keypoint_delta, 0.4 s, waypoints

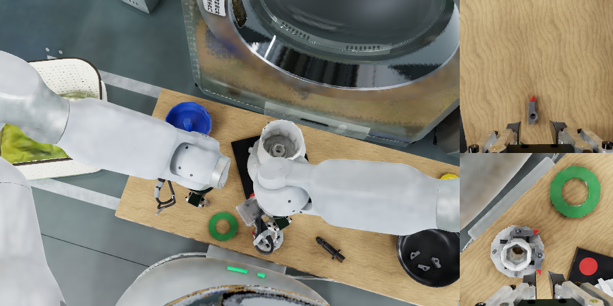R 89 1061 202, 0 100 0, -54 0 84, 13. L -61 1090 259, 0 100 1, 42 -1 91, 31. Camera 1264, 0 95 32, 100 0 0

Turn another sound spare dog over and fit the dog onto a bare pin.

R501499500498501504503501496 L499514500500501494502501507
